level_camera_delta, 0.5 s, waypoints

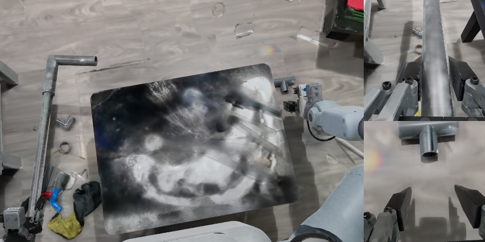R 426 1327 380, -5 91 41, 99 0 13, 55. L -404 1006 11, -3 70 72, 100 -1 6, 28. Camera 1381, 0 97 22, 100 0 0

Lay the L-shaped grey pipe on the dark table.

R500500500500500500501 L591467485527541495472
